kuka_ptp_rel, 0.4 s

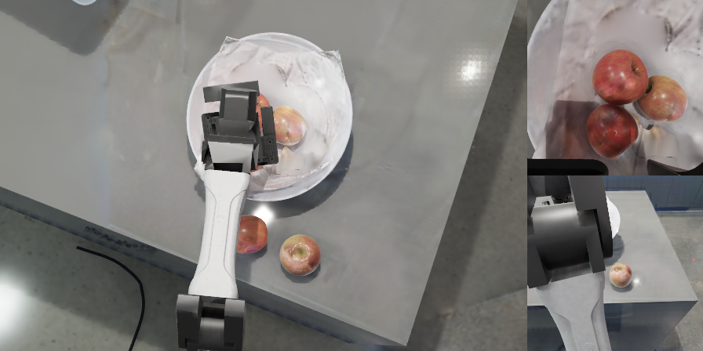R joints 15 123 116 -58 0 -12, 466 113 129, 42 10 -90, 43 -90 10, 73. Camera 169 -31 1301, 23 8 -97, 35 -94 0

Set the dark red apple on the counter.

PTP_REL {A1 0.79, A2 1.46, A3 -1.50, A4 3.02, A5 0.17, A6 -7.43}
GRIP(74.0)
